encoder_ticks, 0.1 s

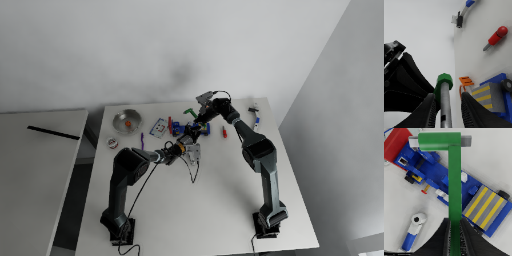R joints 21 122 -107 20 57 -21, 466 -54 143, 28 36 -89, 58 -80 -15, 11. L joints -38 118 -55 10 -47 69, 413 -36 134, 70 -68 -20, -31 -5 -95, 28. Camera -187 15 1029, 57 -2 -82, -4 -100 -1
2287,3439,833,2281,2696,1813,11,1619,3393,1421,2165,1515,2837,28

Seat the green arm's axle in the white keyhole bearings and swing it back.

2287,3439,833,2281,2696,1813,0,1620,3391,1422,2168,1511,2837,27
